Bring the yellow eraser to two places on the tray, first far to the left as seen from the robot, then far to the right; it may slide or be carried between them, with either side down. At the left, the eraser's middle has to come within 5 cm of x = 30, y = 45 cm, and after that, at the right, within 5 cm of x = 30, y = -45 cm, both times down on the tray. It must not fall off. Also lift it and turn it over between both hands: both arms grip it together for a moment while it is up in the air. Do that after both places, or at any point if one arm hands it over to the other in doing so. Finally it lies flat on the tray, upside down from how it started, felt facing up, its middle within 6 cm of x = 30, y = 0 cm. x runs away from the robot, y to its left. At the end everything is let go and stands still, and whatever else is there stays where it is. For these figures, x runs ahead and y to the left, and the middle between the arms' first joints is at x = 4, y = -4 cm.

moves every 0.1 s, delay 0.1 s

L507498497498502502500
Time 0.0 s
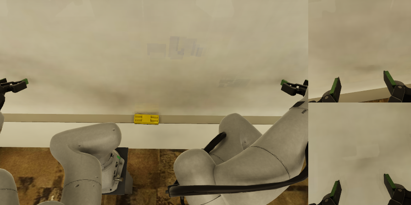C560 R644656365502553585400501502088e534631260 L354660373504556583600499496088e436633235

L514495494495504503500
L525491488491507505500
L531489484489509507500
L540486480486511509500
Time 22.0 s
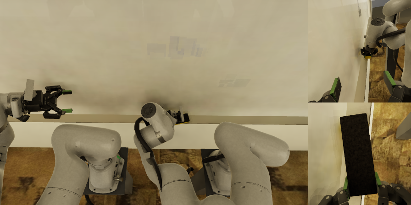C560 R519750363528592527522522405051e543652240 L416673353594527520519506402087e407648235

R466501503502501509490
R471501501502500508490
R479502501502500506490
R483502500502500504490
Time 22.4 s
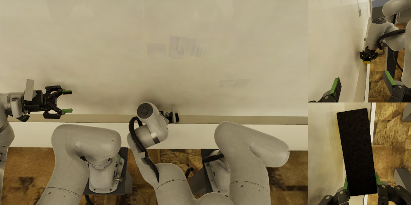C560 R505750364515594530518528406050e541652241 L416673353594527520519506402087e407648235

R489502500
R493501501501500502490
R497501501
hold
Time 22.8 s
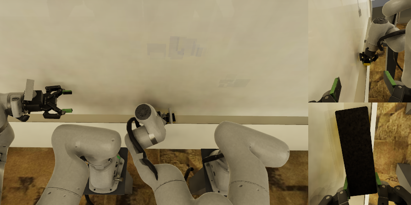C560 R500750364511594532517530406050e541653242 L416673353594527520519506402087e407648235

R501501498
R501501498
R501501499
R502501499
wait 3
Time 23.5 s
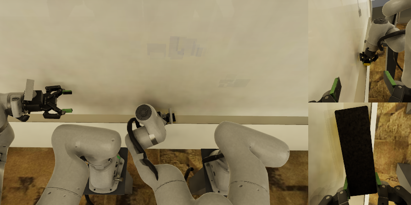C560 R501751364511594532517530406050e541653242 L416673353594527520519506402087e407648235

hold
R500500499500500500514
R500500499500500500510
R500498498500500500510
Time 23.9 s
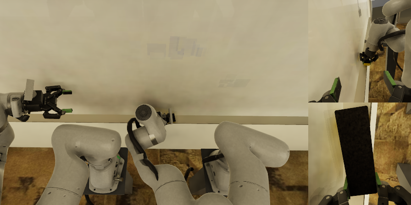C560 R501751364511594532517530406054e541653241 L416673353594527520519506402087e407648235

R500497499
R502490498499500502500
R504485497499500503500
R509476492499499504500
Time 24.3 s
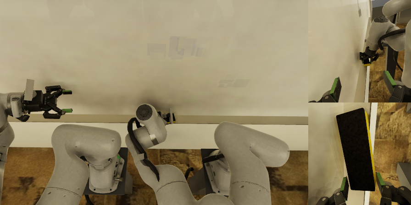C560 R501748364510594532516531406060e543651240 L416673353594527520519506402087e407648235

R512470490499499505500
R519466488500499505527
R523466487500500505527
R520472489500501503524
